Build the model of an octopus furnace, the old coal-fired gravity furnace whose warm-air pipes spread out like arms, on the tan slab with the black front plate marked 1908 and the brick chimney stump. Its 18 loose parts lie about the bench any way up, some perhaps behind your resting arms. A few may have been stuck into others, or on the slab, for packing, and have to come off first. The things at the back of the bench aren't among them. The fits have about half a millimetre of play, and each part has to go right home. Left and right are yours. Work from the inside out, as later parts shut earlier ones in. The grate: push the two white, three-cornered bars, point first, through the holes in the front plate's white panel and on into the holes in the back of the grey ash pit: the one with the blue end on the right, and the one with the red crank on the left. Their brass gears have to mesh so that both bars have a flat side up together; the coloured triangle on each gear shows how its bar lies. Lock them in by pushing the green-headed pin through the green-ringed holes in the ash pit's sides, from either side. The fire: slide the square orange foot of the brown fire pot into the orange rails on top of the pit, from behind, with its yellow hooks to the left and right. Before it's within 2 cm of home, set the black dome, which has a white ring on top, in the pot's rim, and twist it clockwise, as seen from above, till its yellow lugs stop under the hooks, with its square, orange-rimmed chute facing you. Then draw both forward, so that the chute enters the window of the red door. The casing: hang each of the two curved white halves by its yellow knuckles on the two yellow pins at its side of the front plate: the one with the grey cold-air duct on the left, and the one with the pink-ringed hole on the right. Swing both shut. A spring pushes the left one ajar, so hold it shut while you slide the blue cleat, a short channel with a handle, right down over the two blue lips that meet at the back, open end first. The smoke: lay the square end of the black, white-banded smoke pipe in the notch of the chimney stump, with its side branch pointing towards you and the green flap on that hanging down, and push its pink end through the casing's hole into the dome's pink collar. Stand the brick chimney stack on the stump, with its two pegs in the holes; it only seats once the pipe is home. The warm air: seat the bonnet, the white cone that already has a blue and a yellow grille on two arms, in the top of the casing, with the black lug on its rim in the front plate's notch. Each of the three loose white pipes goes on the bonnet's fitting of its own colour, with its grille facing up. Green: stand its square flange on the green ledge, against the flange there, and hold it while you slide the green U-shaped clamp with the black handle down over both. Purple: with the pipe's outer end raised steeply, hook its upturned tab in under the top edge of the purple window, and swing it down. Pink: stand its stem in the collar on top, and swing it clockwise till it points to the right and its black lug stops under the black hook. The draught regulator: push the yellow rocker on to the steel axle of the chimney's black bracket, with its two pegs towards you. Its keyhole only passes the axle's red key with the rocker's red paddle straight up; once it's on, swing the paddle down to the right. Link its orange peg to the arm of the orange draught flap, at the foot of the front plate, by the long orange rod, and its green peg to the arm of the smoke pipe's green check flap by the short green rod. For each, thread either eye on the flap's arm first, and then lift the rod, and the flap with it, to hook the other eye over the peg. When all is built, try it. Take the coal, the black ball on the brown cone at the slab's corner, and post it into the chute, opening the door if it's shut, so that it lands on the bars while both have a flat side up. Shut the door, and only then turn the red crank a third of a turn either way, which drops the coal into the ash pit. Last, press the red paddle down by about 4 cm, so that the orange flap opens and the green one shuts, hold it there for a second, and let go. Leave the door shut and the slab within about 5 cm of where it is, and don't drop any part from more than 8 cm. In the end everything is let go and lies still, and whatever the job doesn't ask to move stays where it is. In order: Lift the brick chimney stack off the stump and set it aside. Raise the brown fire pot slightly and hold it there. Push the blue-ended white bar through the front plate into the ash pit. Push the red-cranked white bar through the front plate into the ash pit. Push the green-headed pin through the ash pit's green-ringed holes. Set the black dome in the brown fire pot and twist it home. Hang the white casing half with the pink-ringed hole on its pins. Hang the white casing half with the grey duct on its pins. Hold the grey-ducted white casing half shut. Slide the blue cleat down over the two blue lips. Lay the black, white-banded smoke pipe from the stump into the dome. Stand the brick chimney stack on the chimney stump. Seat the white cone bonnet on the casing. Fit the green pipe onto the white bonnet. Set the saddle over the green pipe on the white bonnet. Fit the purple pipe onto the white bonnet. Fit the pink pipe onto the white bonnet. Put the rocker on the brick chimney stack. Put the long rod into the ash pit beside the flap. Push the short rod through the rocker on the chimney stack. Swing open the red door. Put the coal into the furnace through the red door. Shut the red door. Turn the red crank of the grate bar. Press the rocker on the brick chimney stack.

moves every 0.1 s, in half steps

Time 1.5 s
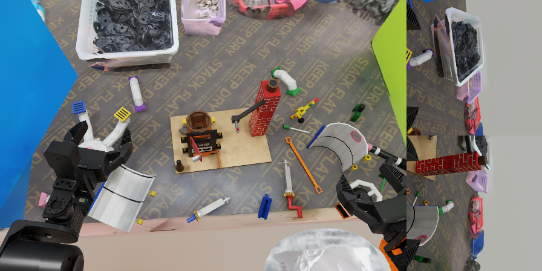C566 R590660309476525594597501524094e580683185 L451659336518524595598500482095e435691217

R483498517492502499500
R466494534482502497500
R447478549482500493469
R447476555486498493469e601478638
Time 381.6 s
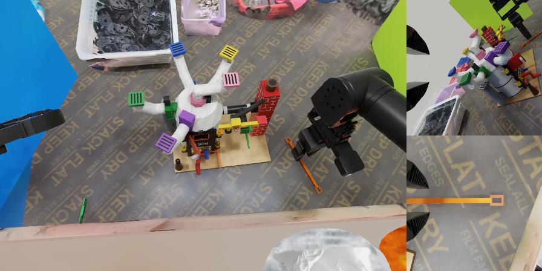C566 R578711332498600500408499461032e603613277 L437625321567544560429561534038e372618216

R500510500
R498514500
R498516498
R498516498
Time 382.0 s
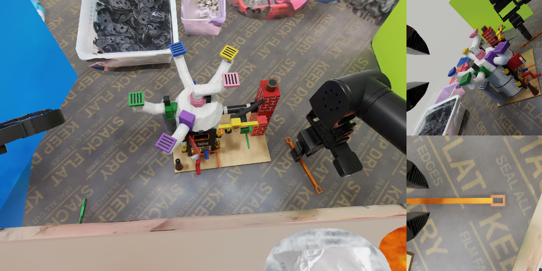C566 R578712333498600500408499460032e603614277 L437625321567544560429561534038e372618216

R500516498
R500512498
R500506498500500498468e496492502
R498504500500500500468e496490502
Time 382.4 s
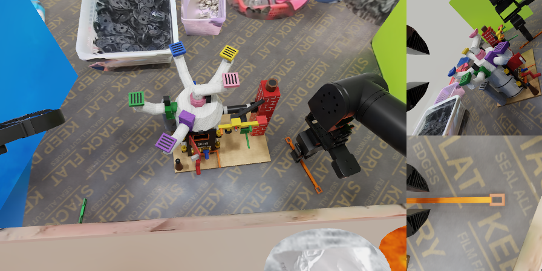C566 R578715332498600500408499461015e603614277 L437625321567544560429561534038e372618216

R500500502500498498477
R500500500500500500493
R500500500500500500493
R500500500500500500493
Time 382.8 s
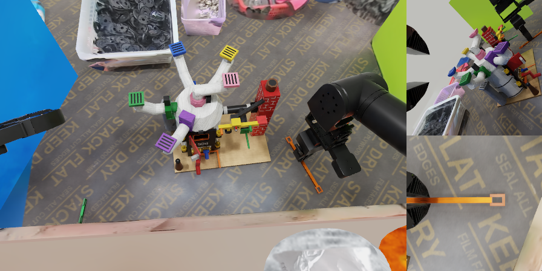C566 R578715332499600500408499461008e602613277 L437625321567544560429561534038e372618216

hold
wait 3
R494478492
R487454487
R476450473
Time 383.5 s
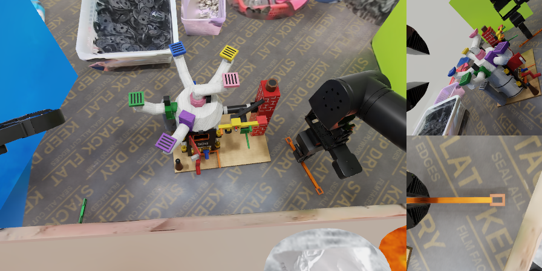C566 R576710330499600500408499461008e604611276 L437625321567544560429561534038e372618216

R463460458
R459468448
R455472453502498502493
R451476455504500502493
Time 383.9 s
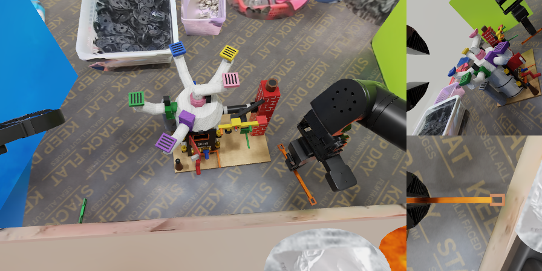C566 R567703321498600501408499461008e609608272 L437625321567544560429561534038e372618216

R449478453
R445476461506498500493
R440474470508498501493
R436474472508500503493
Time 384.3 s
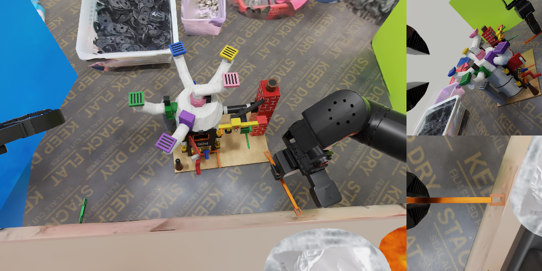C566 R555699313497600505408500461008e611605270 L437625321567544560429561534038e372618216

R438474474510500503493
R436472474510500501493
R434470476510500503493
R432470478516500505493e504508498
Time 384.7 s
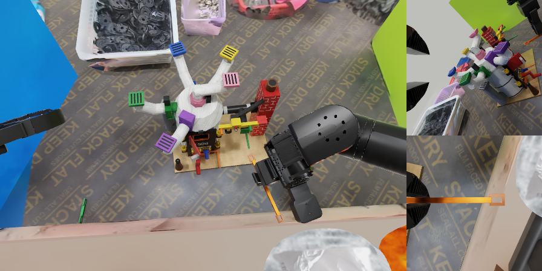C566 R543694309496599513407501463008e611604269 L437625321567544560429561534038e372618216

R433470480522500507493e510516493
R447480479516500507493
R465486486522500507493
R476490496533502508493
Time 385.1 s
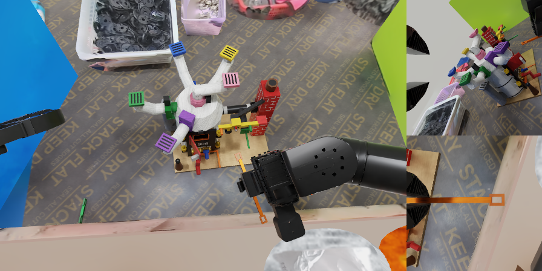C566 R533690307492595531407504464008e613606268 L437625321567544560429561534038e372618216

R475492490533502512493
R477492489533502512493
R479492491535504510493
R479496489533504510493
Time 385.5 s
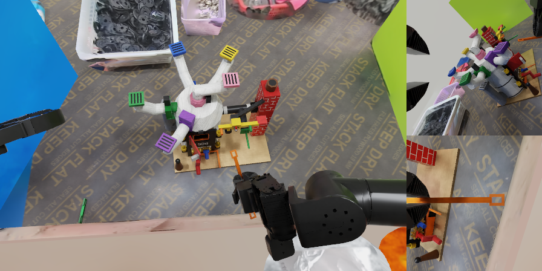C566 R529687308486582555405505468008e618612264 L437625321567544560429561534038e372618216

R479498487531502510493
R479498487531504510493
R479498489531504510493e500562496
R479500487531502510493e496566496
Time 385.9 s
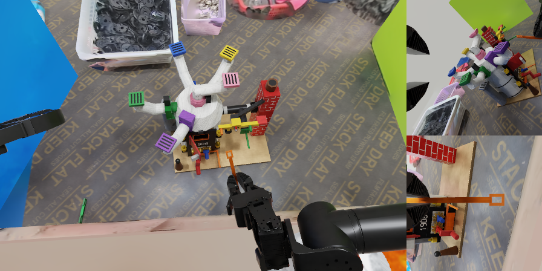C566 R525685308482564575404506472008e618622263 L437625321567544560429561534038e372618216

R482500497531504510493
R484504501531504510493
R487504511531504510493
R491508515531504510493
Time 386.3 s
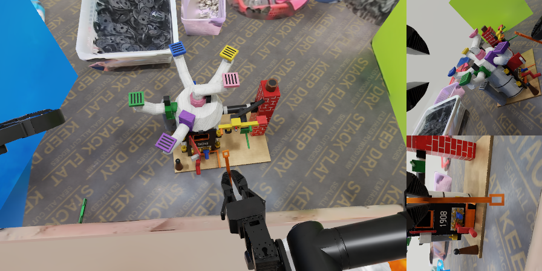C566 R521683310480545587403505475008e616632263 L437625321567544560429561534038e372618216

R491504519533506508493
R493508518531506508493
R491504519529504508493e481556491
R497506516524504506493e485550487
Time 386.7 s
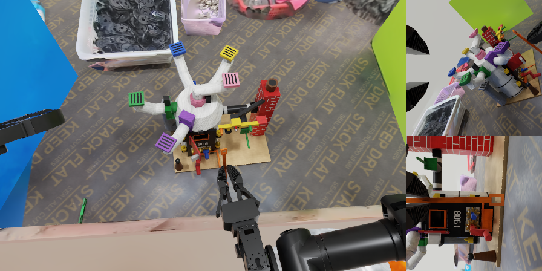C566 R519682314480519596402504479007e612642263 L437625321567544560429561534038e372618216

R497504514520506507493
R499504510510504503493
R497502508510502501493
R497496512514502503493
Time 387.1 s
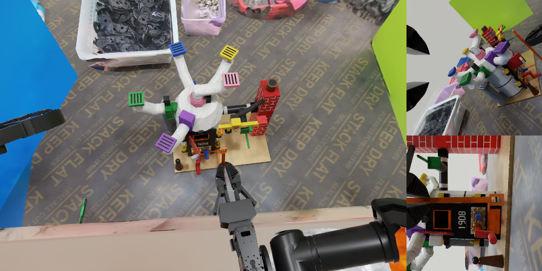C566 R518682316481508598402503481007e610648262 L437625321567544560429561534038e372618216

R497500512514504505493e493532484
R499500512516504505493e493536480
R499502510512502503500
R500502506
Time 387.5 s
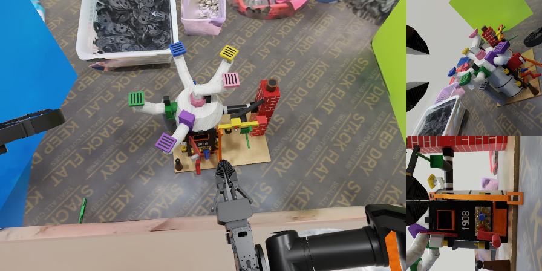C566 R517682318482499598402502482000e608653260 L437625321567544560429561534038e372618216

hold
R500500500
hold
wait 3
R500502502494500498530
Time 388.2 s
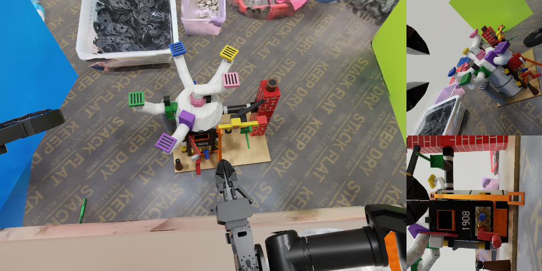C566 R517682318482499598402502482002e608652260 L437625321567544560429561534038e372618216

R500504506488502499530
R501502510480502499525
R499504512476502498510
R499500514476502498500e508488501
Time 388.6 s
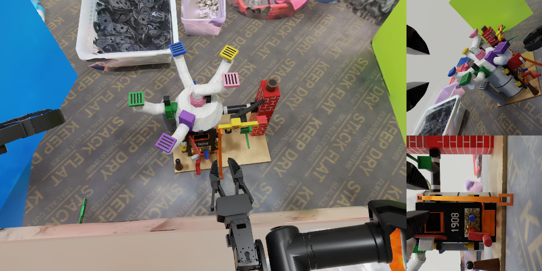C566 R517685320485515598401501484029e609650261 L437625321567544560429561534038e372618216

R499500514476502498500e508490501
R501502512474504498500
R499502512474502498500
R499498514476502498500
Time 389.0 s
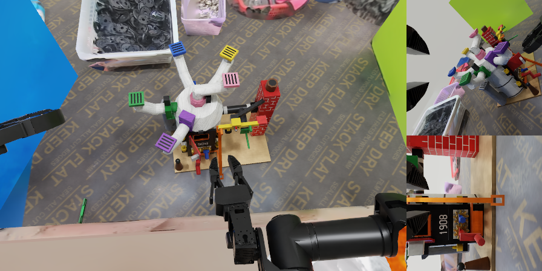C566 R517687322487533594401500486029e609647263 L437625321567544560429561534038e372618216

R499498514476502498500
R495502522480502499500
R494504528486502499500
R498506524492502499500
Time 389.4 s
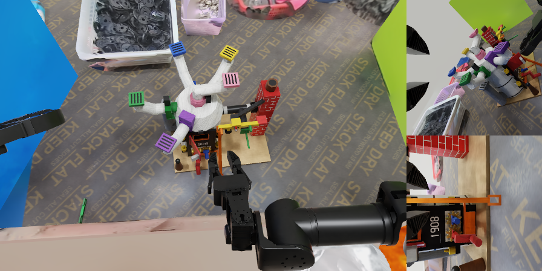C566 R517689326490548587401500488029e608643266 L437625321567544560429561534038e372618216

R497504522
R497508518
R499508516
R499506514
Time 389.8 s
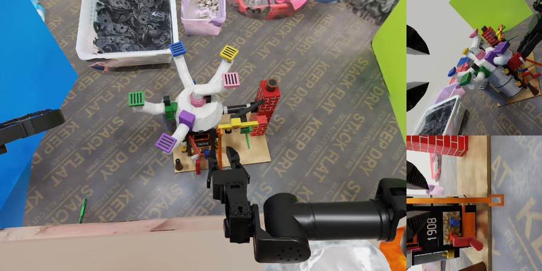C566 R517691329490548587401500488029e607643267 L437625321567544560429561534038e372618216

R499504512
R499504512
R497504512
R497504510
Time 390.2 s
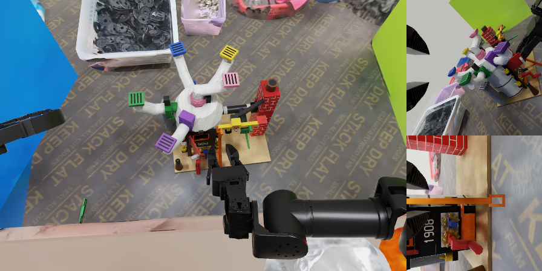C566 R517692331490548587401500488029e607643267 L437625321567544560429561534038e372618216

R498502506500500500470e500508496
R500500502498500500470
R500500500498500500479
R500500500500500500493
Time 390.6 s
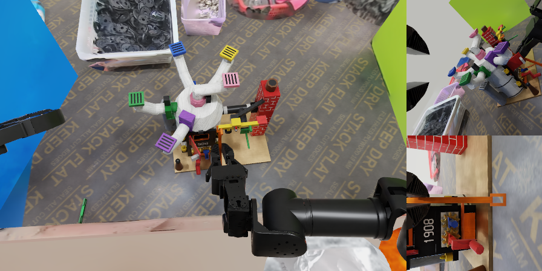C566 R516692332490549587401500489008e606644267 L437625321567544560429561534038e372618216

R500500500500500500493
R500502500500500500493
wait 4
R502496494506500500493
R501490490514500501493
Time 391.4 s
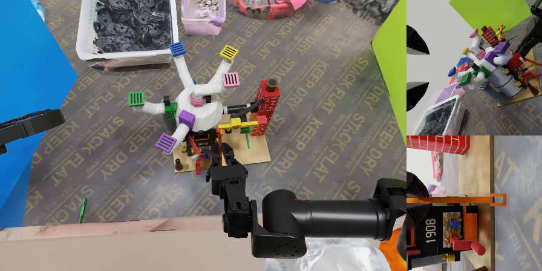C566 R516691332490545589401500489008e606645267 L437625321567544560429561534038e372618216

R501486480522500503493
R502484474526498502493
R502486470526498502493
R502486472528500502493
